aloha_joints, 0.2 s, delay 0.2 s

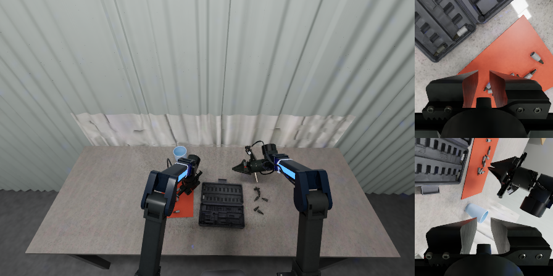R joints 3 125 86 -26 -59 4, 456 -87 209, 17 87 -46, -30 49 82, 21. L joints -16 129 90 -45 -1 -64, 410 134 93, 5 0 -100, -73 68 -3, 16. Camera -56 67 1016, 67 -2 -74, -3 -100 0
[-0.278, 2.255, 1.566, -0.789, -0.026, -1.113, 0.19, 0.047, 2.177, 1.494, -0.448, -1.028, 0.072, 0.25]

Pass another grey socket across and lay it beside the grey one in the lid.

[-0.163, 2.073, 1.204, -0.637, 0.004, -1.756, 0.19, 0.047, 2.177, 1.494, -0.448, -1.028, 0.073, 0.26]
